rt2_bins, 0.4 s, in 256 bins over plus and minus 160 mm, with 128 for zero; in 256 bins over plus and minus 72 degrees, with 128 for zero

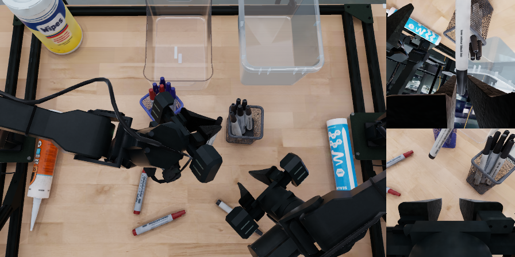R -114 -109 111, 45 41 -79, 68 -73 1, 31. L -13 -34 200, 33 -80 -50, 77 53 -35, 12. Camera -147 8 773, 22 0 -98, -1 -100 0

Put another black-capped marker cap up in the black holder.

0 55 104 90 124 132 142 149 144 88 172 94 98 146 255
